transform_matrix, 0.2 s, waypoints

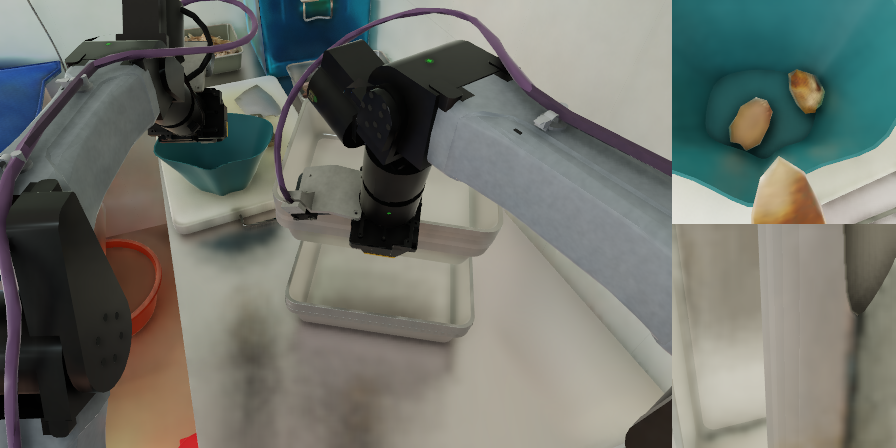R 387 4 206, 37 0 -93, 92 -16 36, 12. L 582 249 221, 71 0 -70, 1 -100 2, 21. Camera 20 52 595, 70 1 -71, 1 -100 0
right matrix: 0.147 0.919 0.365 0.387 0.987 -0.160 0.004 0.004 0.062 0.360 -0.931 0.206; gripper: 0.012
left matrix: 0.702 0.014 0.712 0.582 0.021 -1.000 -0.002 0.249 0.712 0.016 -0.702 0.221; gripper: 0.021

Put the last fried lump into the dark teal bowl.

right matrix: 0.125 0.948 0.293 0.367 0.992 -0.124 -0.021 0.003 0.017 0.293 -0.956 0.190; gripper: 0.000
left matrix: 0.658 0.054 0.751 0.593 0.037 -0.999 0.040 0.263 0.753 0.001 -0.659 0.234; gripper: 0.016
